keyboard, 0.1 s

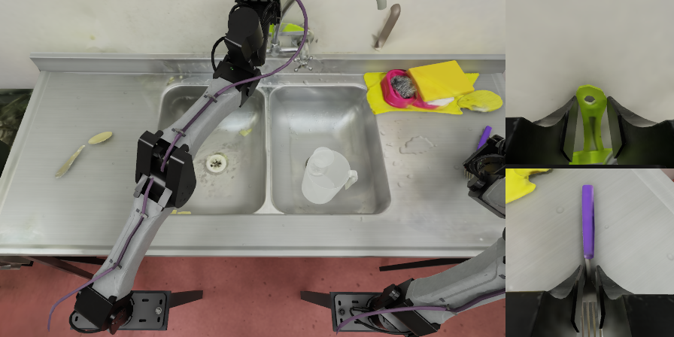R 610 684 319, 52 47 71, 80 0 -59, 14. L 29 425 624, 13 -33 94, 98 -11 -18, 36. Camera 870, 0 92 38, 100 0 0

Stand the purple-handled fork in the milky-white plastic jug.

R> x14 L> x36
